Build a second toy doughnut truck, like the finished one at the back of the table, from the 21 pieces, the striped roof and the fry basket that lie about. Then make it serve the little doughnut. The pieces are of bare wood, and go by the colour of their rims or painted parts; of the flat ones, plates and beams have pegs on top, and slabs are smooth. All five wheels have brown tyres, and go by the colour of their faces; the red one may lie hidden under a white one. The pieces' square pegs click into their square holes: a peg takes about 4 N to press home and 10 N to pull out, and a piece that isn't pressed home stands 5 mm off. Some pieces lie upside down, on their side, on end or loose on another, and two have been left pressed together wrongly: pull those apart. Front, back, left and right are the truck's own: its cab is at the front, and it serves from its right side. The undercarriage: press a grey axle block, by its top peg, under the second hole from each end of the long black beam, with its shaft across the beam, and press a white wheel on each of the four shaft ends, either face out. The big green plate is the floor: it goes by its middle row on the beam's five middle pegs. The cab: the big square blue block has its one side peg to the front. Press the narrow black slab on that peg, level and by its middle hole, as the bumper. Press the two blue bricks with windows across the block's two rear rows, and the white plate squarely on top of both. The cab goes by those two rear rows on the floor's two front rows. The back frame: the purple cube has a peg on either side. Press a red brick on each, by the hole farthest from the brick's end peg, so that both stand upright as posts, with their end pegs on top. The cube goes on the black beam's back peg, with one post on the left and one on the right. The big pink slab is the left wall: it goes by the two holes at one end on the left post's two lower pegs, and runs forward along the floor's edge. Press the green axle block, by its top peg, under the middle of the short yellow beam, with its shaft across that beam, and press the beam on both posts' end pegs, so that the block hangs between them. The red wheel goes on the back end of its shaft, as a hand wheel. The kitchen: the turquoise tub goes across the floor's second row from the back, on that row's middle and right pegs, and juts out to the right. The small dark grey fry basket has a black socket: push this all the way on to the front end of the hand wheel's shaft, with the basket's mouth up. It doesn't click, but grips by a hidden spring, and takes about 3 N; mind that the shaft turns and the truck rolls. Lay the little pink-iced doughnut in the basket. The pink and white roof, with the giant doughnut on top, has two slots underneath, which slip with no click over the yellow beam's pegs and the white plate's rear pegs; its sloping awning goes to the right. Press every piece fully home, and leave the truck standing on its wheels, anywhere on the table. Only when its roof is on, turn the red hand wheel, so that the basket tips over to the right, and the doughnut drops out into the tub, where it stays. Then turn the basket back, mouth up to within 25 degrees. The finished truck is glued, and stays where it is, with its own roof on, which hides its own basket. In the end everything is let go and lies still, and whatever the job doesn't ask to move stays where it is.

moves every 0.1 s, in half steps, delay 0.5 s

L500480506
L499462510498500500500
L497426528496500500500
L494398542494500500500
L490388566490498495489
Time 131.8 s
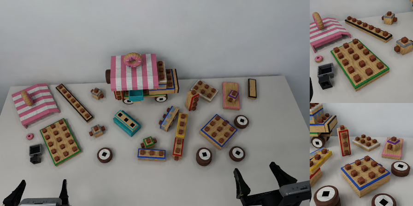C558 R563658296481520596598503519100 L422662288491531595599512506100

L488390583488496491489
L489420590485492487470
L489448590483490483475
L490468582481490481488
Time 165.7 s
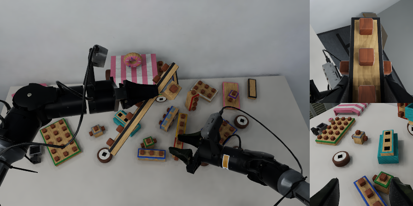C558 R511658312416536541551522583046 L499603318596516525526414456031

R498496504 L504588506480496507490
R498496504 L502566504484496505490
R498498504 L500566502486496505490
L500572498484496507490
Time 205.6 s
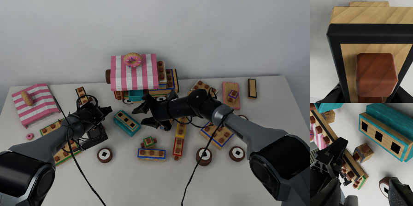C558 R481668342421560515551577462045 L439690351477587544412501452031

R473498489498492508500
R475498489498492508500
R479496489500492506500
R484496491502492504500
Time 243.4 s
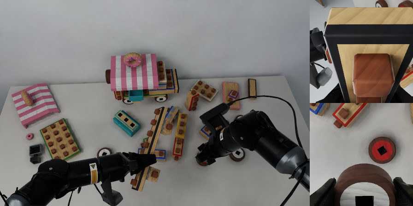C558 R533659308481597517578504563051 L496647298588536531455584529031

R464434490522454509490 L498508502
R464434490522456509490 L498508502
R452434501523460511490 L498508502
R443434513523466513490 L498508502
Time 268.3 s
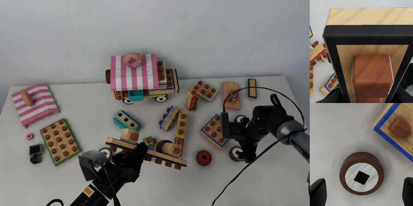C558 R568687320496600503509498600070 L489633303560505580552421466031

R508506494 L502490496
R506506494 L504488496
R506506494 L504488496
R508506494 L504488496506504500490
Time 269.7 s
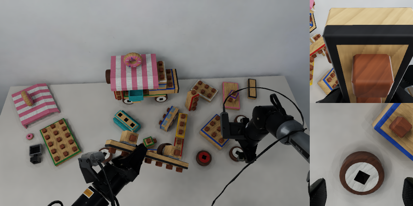C558 R568687319497600502508498600071 L489635302559507580549418471031

R504504494 L502490498
R504504494 L502490498
R504502496 L504492496
R504502496 L504490496
R504502496 L504490496
R504502496 L502490498
R502502496 L502490498
R502502496 L504490498
R502506496 L502498506504496498490
R500510496 L499506514502492496490
R504522496 L495512522502486496490
R506532496498500498500 L495516524504482496490
R506536498 L495514520504484496490
R504536498 L495510516506488496490
R504532500 L498502508504494498490
R502526502
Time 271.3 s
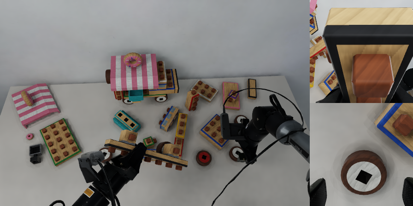C558 R568689319497600501508499600071 L488636304556507582549417473031

R502520502 L504496498
R502514500 L506496498
R502510500 L506494498
R502506498 L506494498
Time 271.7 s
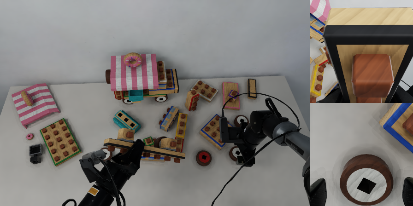C558 R569694319498600501508500600071 L487639307549506587550416477031

R502502498498500500460 L506494498
R502502498498500500460 L506494498
R502502498498500500460 L506494498506502500490
R500502498498500500460 L506494498506502500490
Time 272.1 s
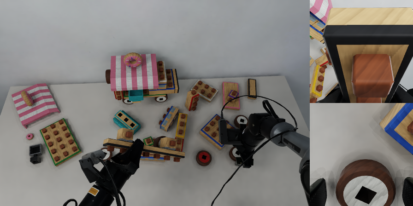C558 R569697319498600501508499600071 L487639307549506587550416478031

R500500498498500500460 L506494498
R500500498498500500460 L506494498
L508494498
L508496498
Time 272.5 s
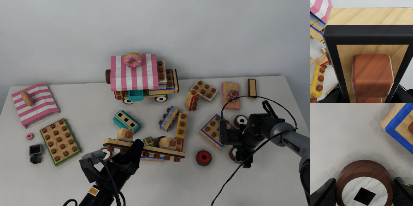C558 R569697319498600501508499600051 L486639307549506587550416478031

L508494498506502502490
L506494498506502502490
R500490502 L506494498506502502490
R500480502 L506494498
R496454506502498500490 L506494498
R491428510506498500490 L508494498
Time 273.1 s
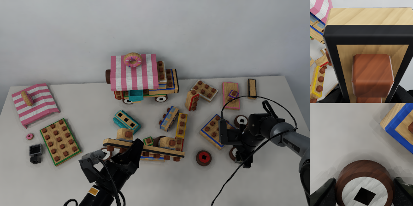C558 R569697319498600501508499600051 L486639307548506587550416478031

R481412519512494503490 L506494498
R473408527516492505490 L506494498
R464410528518490505490 L506494498
R471436518514492505490 L506494498
R463438512514492507490 L506494498
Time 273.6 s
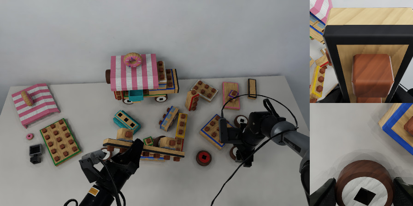C558 R569693320498600501508499600051 L486639307548506587550416478031

R455432510514490509490 L506494498
R447420513518486509490 L506496496
R457436510514490509490 L504496498
R452440503511488511490 L504498498
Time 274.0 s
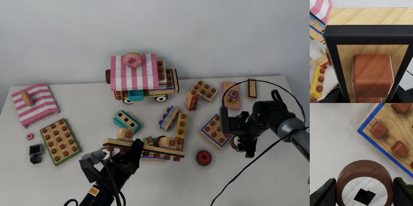C558 R566680325496599510504490599051 L486639307548506587550416478031

R442438497511486513490
R428428496515482515490
R444442497511486511490
R442444493511486513490
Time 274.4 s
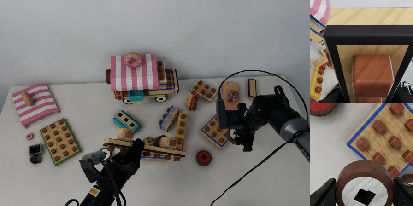C558 R560671327492598517500483598051 L487639307549505587550416477031

R439442487511484513490
R427432484513480517490
R443444487511484513490
R443444483511484515490
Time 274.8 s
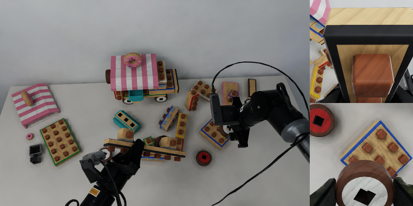C558 R551662328485596522493476597051 L487639307549505587550417477031

R439440477511482515490
R431430472513480517490
R447442477509484515490
R447442473509484515490
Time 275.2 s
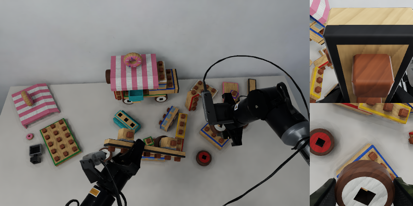C558 R542655326477594525487471595051 L487639307549505587550417476031

R444438467509482515490
R436428461511478517490
R452442467509484515490
R452446459509482515490
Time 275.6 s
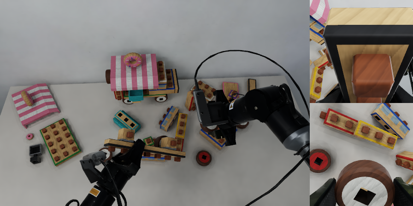C558 R534648324468591528481465592051 L487639307549505587550417476031

R449448449509480517490
R441444443509478519490
R456454456507484514490
R466480458503488512490
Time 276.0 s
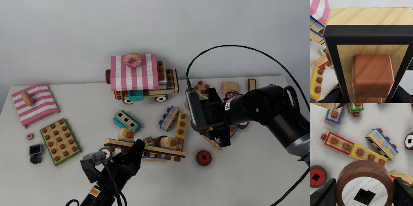C558 R526640319460587528475460588051 L487639307549505587550417476031

R474500461502490508490
R476510459502490508490
R478512465502492508490
R483504477502494508490
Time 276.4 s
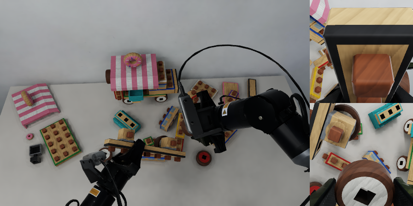C558 R520635313452584527470456584051 L487639307549505587550417476031

R483502485504496508490
R482502491504498506490
R482502493504498506490
R484502495504498506490
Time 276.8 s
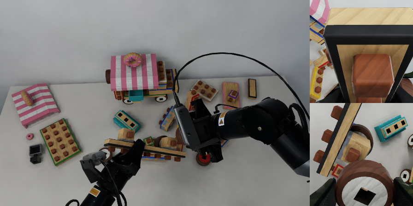C558 R517638307450583523466456583051 L487639307549505587550417476031

R486500495504498506490
R486502497
R484504499
R486500499
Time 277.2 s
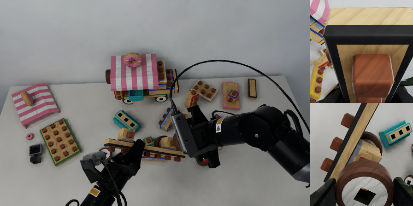C558 R515640306449583523465456583051 L487639307549505587550417476031

R488498497
R490496497
R490496497
R490496497
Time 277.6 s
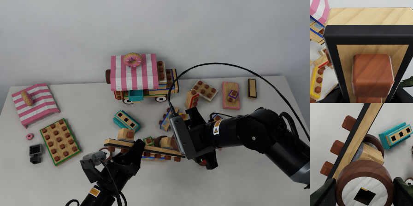C558 R514641306448582523465455582051 L487639307549505587550417476031

R490496497
R492496498
R492496498
R494496498
R494496498
R494498498
R494498498
